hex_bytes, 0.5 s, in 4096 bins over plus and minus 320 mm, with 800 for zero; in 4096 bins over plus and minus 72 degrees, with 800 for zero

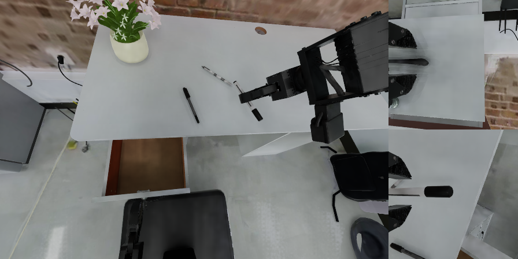R 205 333 260, -18 91 38, -90 0 -43, 14. L -129 594 -48, -4 16 99, 0 -99 16, 9. Camera 413, 11 91 39, 99 -12 0

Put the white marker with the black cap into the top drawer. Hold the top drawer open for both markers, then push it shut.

80EB8A80E6CC7F857EFFF7F97F47B8800800800FFF
